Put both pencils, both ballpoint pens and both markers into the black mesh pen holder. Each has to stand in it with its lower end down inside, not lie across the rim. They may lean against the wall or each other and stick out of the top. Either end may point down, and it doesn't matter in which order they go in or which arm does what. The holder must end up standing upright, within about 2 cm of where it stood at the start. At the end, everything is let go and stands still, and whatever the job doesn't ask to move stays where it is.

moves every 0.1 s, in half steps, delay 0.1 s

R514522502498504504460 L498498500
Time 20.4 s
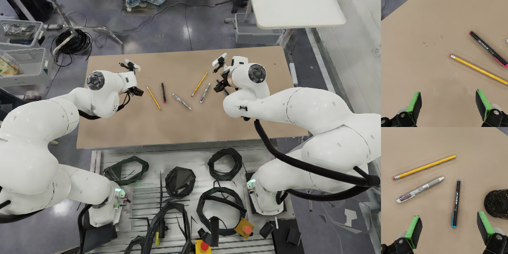C566 R539734419478584550573481565079e596629297 L428738411514586549587513452080e391629284

R530542505495510508460 L494496499
R533554508497510510460 L490494497
R527550507497508510462 L489492495
R522548504497508510471 L491492495
R522548504495510509480 L492492495
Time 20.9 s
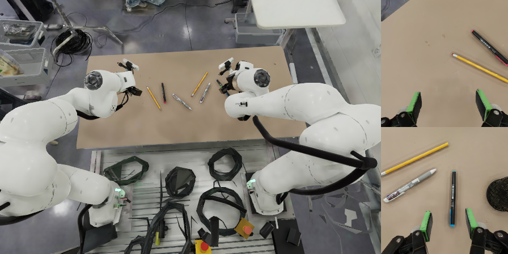C566 R547746420476584548580490559041e597629306 L425737411514586550587514452080e390629283

R518548504497510510489 L492492495
R516548504497510510500 L491490495
R514552504497510510500 L489492495
R514562504495512511500e524518577 L491492495
R510560503495510508500e516518572 L492492495
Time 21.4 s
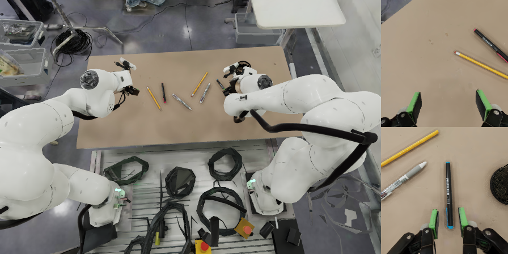C566 R550754420474584548585496553029e599630316 L423735410514586549587514452080e389629280

R506556501495508506500e509518565 L492492495
R504546500498504504470e504514553 L491492495
R504534500498502502470e502510536 L491492495
R504518500500502500473 L491492495
R502504500500500500482 L491492495
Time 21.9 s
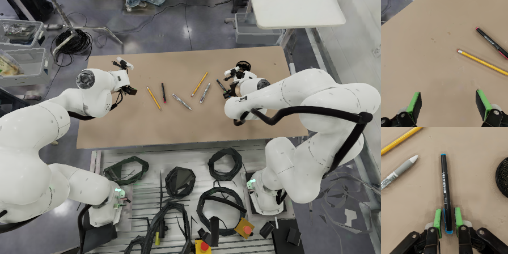C566 R551763421473584547587500550010e601632324 L420733409514586549587514452080e388629277

R500480500498496496490 L491492495
R500464500495492493490 L492492495
R509430505488484483490 L489474495
R511402505481476474490e506480390 L487454492
R525368511476468465490e523484384 L483436492
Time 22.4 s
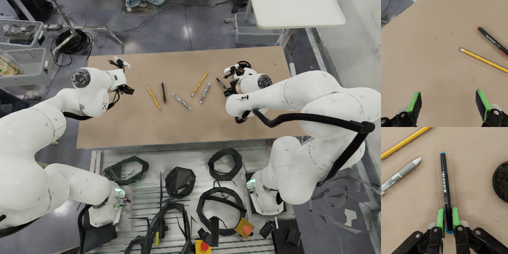C566 R550757421473586543584499555010e601631317 L417728409514586550587513452080e386630273

R544338519473462457490e529488386 L481436492
R554358518478470459490e521490406 L486466496
R574354524479472455490e508494430 L486466496
R577364529478474459490e496498467 L486454496
R568384540479474468490 L479432494
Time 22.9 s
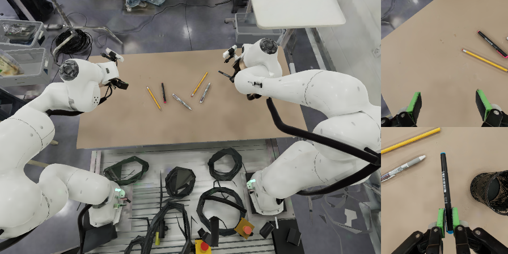C566 R559728426489597523567490574010e604629306 L414715408514586550587513452080e384632264

R561408547481474474490 L479434492
R554440542483478476490 L483452494
R546446535484480478490 L486460496
R522472519491488487490 L492478497
R507492507 L496492498
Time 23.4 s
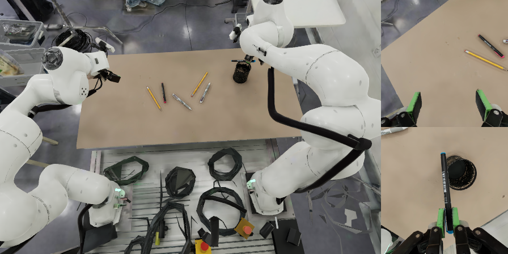C566 R571712434504599509550490586010e599629312 L410703407514586550587513452080e382634259

R498504498
hold
hold
hold
hold
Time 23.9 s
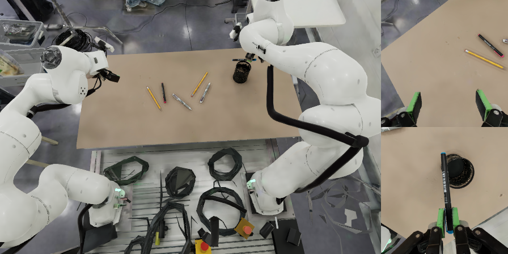C566 R572712435505599509550490586010e596630315 L410703406514586549587513452080e382634258

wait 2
R509498507499494494490e491502509
R532494524491480477490e468506535
R556492540480468462490e444514568
R565496551470464458490e437526592
R559500545470468466490e456530588
R541498527478480479490e479524558
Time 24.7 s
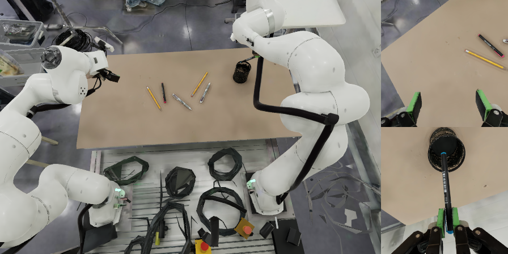C566 R585712443532595496522497597010e589633326 L410703406514586549587513452080e382634258

R515496510491492493490e496510522
R502496498
hold
hold
hold
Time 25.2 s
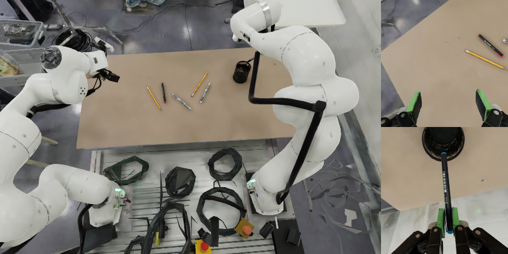C566 R587711444535593493519500598010e586636333 L410703406514586549587513452080e382634258

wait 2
R481516504497500488490
R463532508495500473490
R453548511496500467490
R462548512495502473490
R481544508496502479490
R479548508496500479490
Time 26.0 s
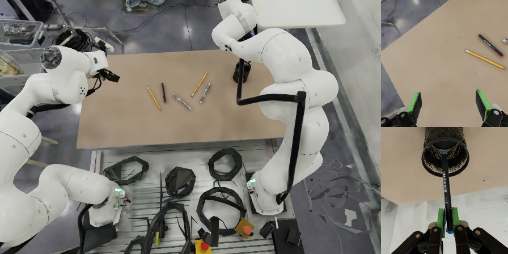C566 R578722446555583489519501598010e577642341 L410703406514586549587513452080e382634258

R477556506498500484490
R483556504499500490490
R493540505
R496528504
R498514502500502500520
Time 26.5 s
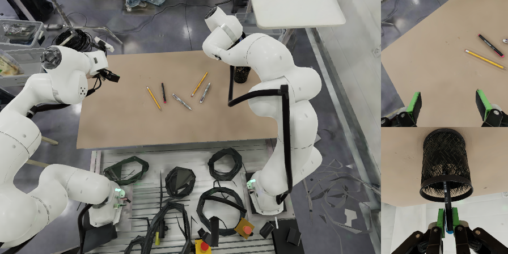C566 R575734447562578488518500598009e572647346 L410703406514586549587513452080e382634258

R498508502500502500520
R492486503498496504519
R486466502495492508511
R478432502492486517500
R473414503487478525500
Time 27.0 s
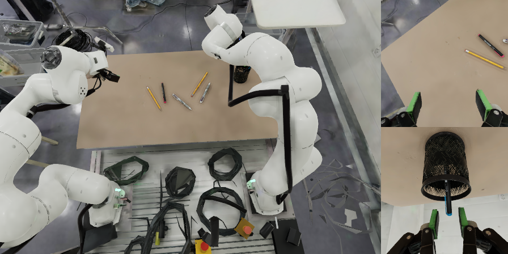C566 R572730447559580490513503599029e573646346 L410703406514586549587513452080e382634258

R475396503485476528500
R478390502485476526500
R484408502485478525500
R490426501487480523500
R498468502493488511500
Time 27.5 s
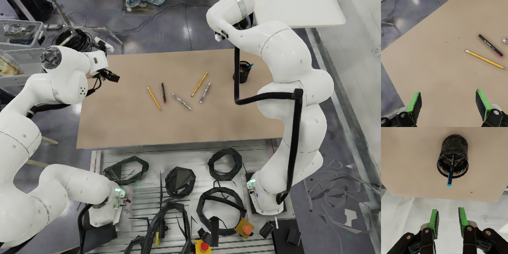C566 R567704448541591490489516598029e577642342 L410703406514586549587513452080e382634258

R498492502
R496508500
hold
hold
hold
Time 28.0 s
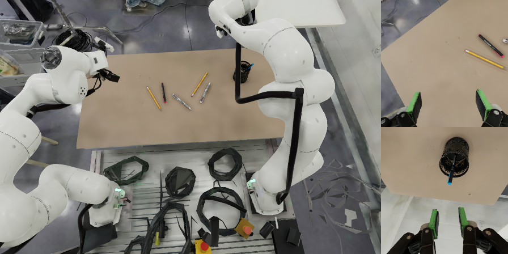C566 R567702448539592490485517597029e578642342 L410703406514586549587513452080e382634258

hold
R494512499496498502500e499504506
R478542500487488507500e500510518
R458584497476474515500e502520532
R442618494469464525500e507528543
R432636482462458534500e515534550
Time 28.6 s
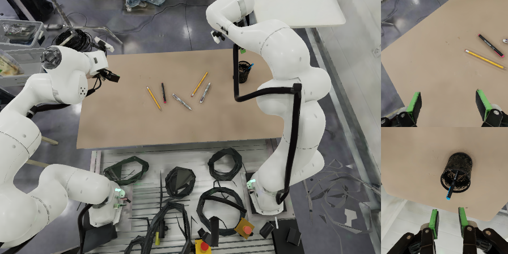C566 R561714447534593483470528591029e579645347 L410703406514586549587513452080e382634258

R423638471461454544500e524538555
R413628464462452552500e536540554
R410604458467454559500e545540549
R410574456471460561500e549538544
R418546463479466560500e550534536
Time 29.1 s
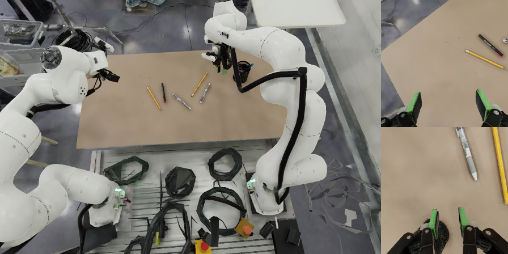C566 R536748437500591458419524553029e587656361 L410703406514586549587513452080e382634258

R431522470486474555500e549528528
R448504478491482541500e540520519
R469498487495490526500e523512511
R486498496499496510500e508506505
R496500500
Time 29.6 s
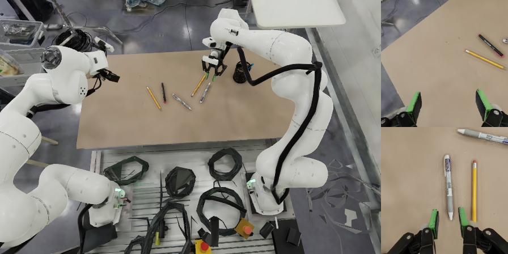C566 R525750432479584450408500539029e595661366 L410703406514586549587513452080e382634258

hold
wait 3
R495522489
R488540479
R486554478
R491550487
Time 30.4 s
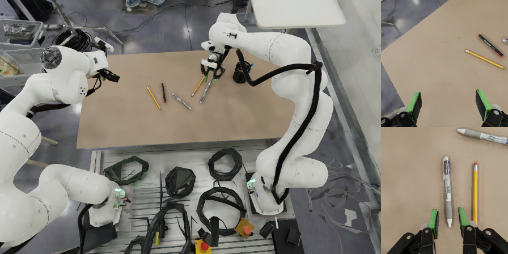C566 R523757429479584450408500538029e595661366 L410703406514586549587513452080e382634258

R498534498
R500526500
R500512502500500500470
R500506500500500500470
R500504502500500500473
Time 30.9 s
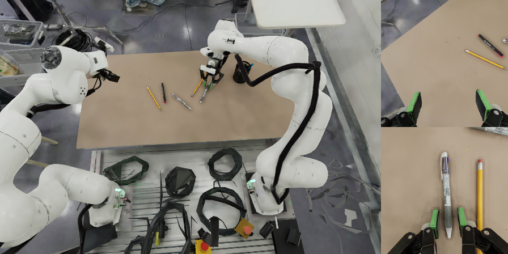C566 R523763428479584449408500538017e595662367 L410703406514586549587513452080e382634258

R500502502500500500482
R500484502502504496490
R500466502503508492490
R500430500508520485490
R498408496510528481490
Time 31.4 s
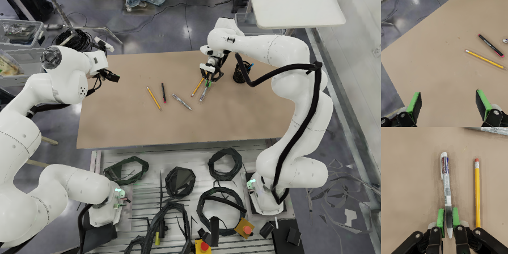C566 R523758429480586452410503543010e595659364 L410703406514586549587513452080e382634258

R500390496512530479490
R500388496510530479490
R500408498510528481490
R500426498510526483490
R500466498505514491490
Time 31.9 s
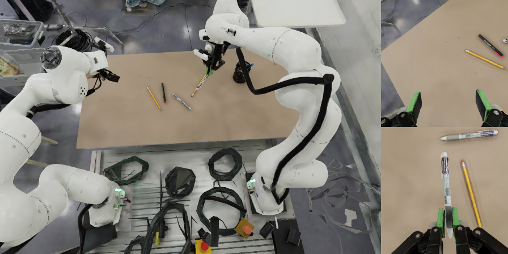C566 R523731429486593467426512567010e592646351 L410703406514586549587513452080e382634258

R502492500
R502508502
R500502504
hold
hold
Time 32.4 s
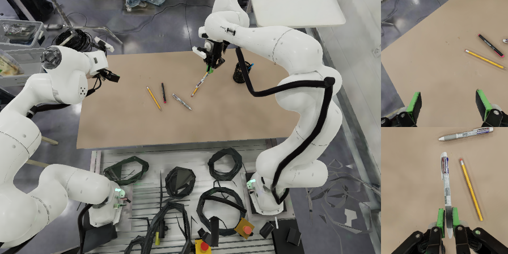C566 R523728429487594469429513569010e591644348 L410703406514586549587513452080e382634258

hold
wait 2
R536498518505510492490e503494490
R632488565521534476490e514476465
R742468599537560460490e526458432
R804442590543572455490e528450411
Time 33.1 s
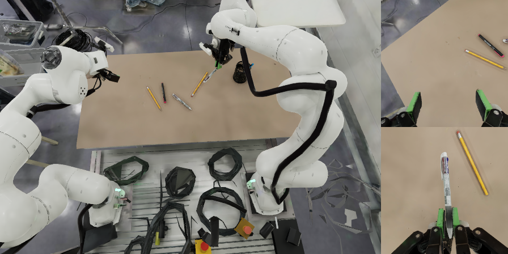C566 R542726439495598480446514583010e592641344 L410703406514586549587513452080e382634258

R778434553541564460490e516458413
R677452522527542475490e504474442
R562486503511516491490e500490478
R500504502
R494506501
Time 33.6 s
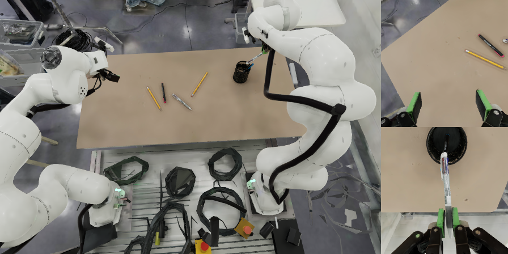C566 R590714449515599503484500599010e596633329 L410703406514586549587513452080e382634258

hold
hold
hold
hold
hold
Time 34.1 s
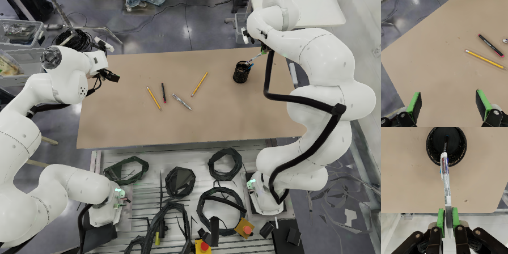C566 R590715449515599503484500599010e595633329 L410703406514586549587513452080e382634258

hold
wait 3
R485502492500508486490
R472506483499518472490
R458514481498520464490
R465518486500522466490
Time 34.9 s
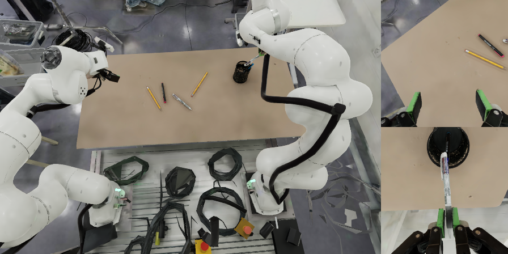C566 R586716447528596501492502600010e594634330 L410703406514586549587513452080e382634258

R475526491500522468490
R469530490500522468490
R465536492500522468490
R466542496500520468490
R476550499499516476490
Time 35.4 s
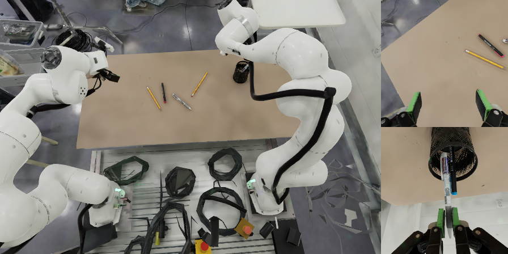C566 R578725443555583492512501599010e590640342 L410703406514586549587513452080e382634258

R480550502500510484490
R492536501501506494490
R496522500
R500508500500500500520
R500506500500500500520
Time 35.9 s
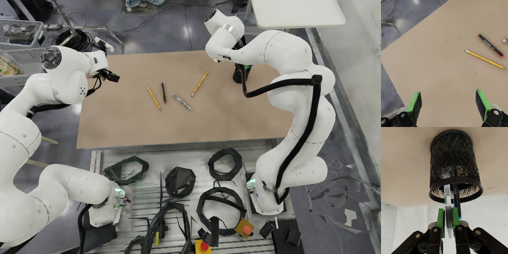C566 R574735443562578488519500598010e587646350 L410703406514586549587513452080e382634258

R494486499502502504519
R486468500505506509511
R469434492510512521500
R455420485513516530500
R452426477515514530500
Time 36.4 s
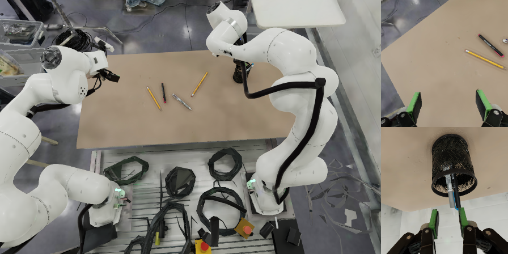C566 R568724443549586490526496596029e587643346 L410703406514586549587513452080e382634258

R455446473513514526500
R474482481506508515500
R495496493
R504506502
hold
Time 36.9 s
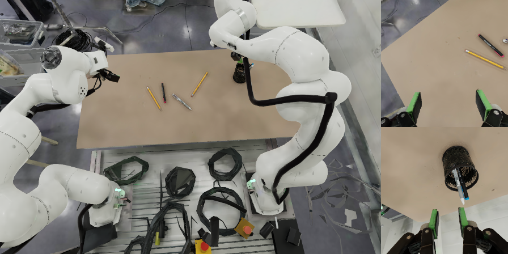C566 R562717440538592492532494594029e588638337 L410703406514586549587513452080e382634258

hold
hold
hold
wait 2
R490502497500500502500e498498496
R459506487503498510500e499494488
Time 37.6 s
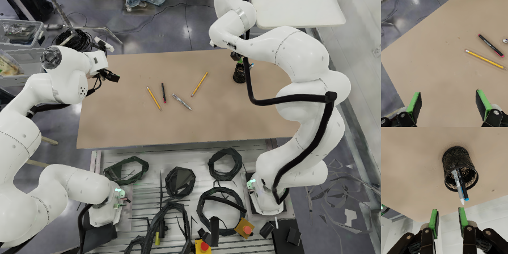C566 R562717440538592492532494594029e588637336 L410703406514586549587513452080e382634258

R415512472504496523500e499488474
R380514454506494533500e498482460
R358516442508494539500e496480449
R343516428507498543500e491478441
R336520415507502543500e483480436
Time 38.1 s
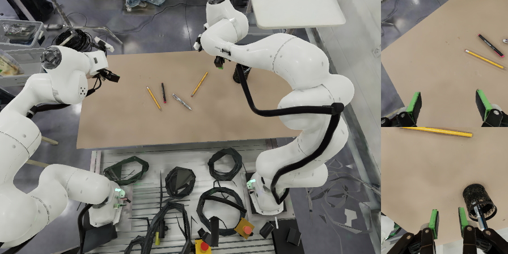C566 R529720428510600499529498596029e586634328 L410703406514586549587513452080e382634258

R339522412507506543500e479482431
R355532409507512541500e476486429
R381542416506520537500e470492430
R413556428507524529500e462496429
R434572438507532527500e450502428
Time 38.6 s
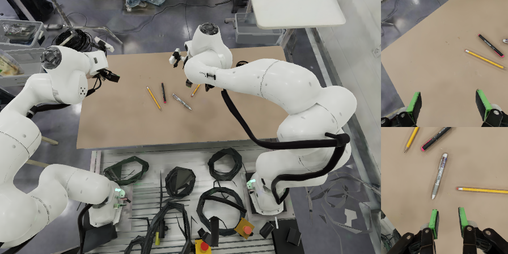C566 R496727408478597505539504592029e580631311 L410703406514586549587513452080e382634258

R453592438511536523500e440506423
R495598455515536512500e442512427
R520570482511530505500e457512453
R528554497508524503500e469510474
R530544499506520501500e476510481
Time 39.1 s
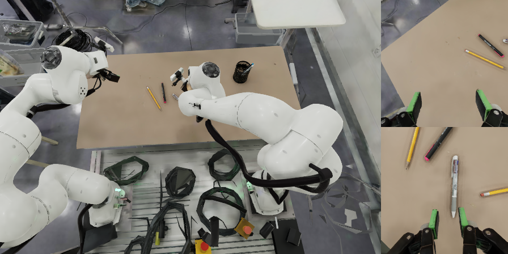C566 R494747398471593522563501577029e570633298 L410703406514586549587513452080e382634258

R518526498506512501500e483506486
R504506500e493504493
hold
hold
hold
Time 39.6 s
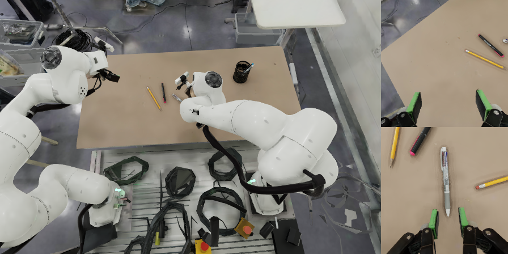C566 R497751397473593526567499574029e567634297 L410703406514586549587513452080e382634258

hold
R491520505
R485542512
R486552517
R490550513
R492538503
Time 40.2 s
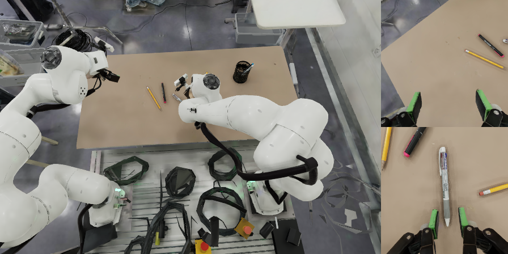C566 R495759400472593525567500574029e564635304 L410703406514586549587513452080e382634258

R494528501
R496512502500500500470
R500504502500500500470
R500500502500500500473
R500500498500500500482
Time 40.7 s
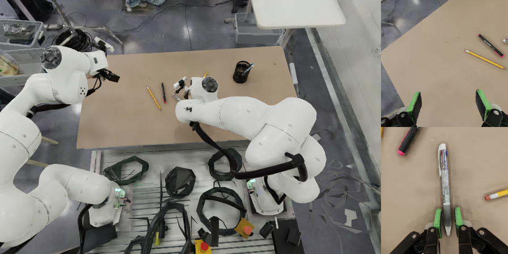C566 R494763400472593525567500574014e560637305 L410703406514586549587513452080e382634258

R502484500498496496490
R504466500495494491490
R517434506488490481490
R535414514485484470490
R548420521485484468490
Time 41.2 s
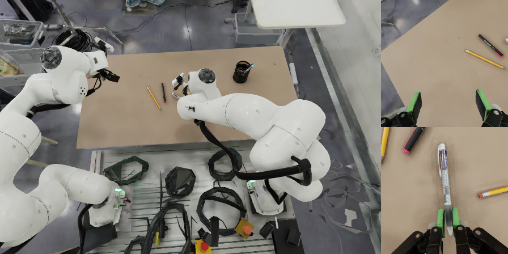C566 R496754401480596519561497579010e563635303 L410703406514586549587513452080e382634258

R548440521487486472490
R531478511494492485490
R508492503
R498504498
hold
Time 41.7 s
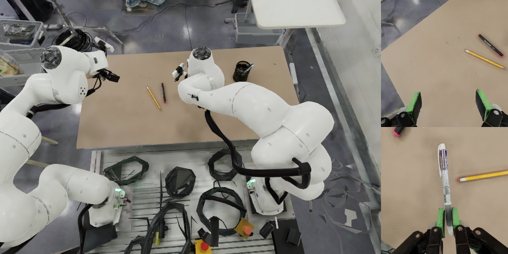C566 R504744404494599510554495584010e565634302 L410703406514586549587513452080e382634258

hold
hold
R500492504e502500500
R501470510500492498490e515494508
R508438523498482496490e532488516
R522412535499476494490e551484530
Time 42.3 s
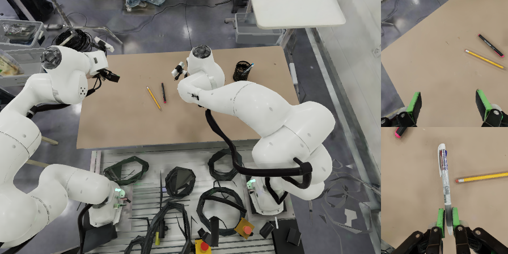C566 R504739406494599511548494587010e569634305 L410703406514586549587513452080e382634258

R547400551497474492490e564484541
R574404561498474486490e569486552
R604412574496476479490e568494562
R634428583493478473490e562500571
R657448588490482467490e555510581
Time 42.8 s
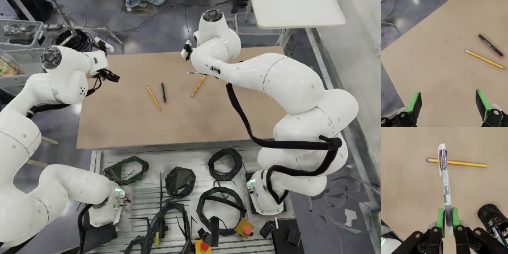C566 R523717422504600508528491596010e582631315 L410703406514586549587513452080e382634258

R675466588488488462490e547518584
R682482581486494460490e537524581
R678494568484496460490e522528575
R657496556484498460490e511530568
R632494541486502464490e504526555
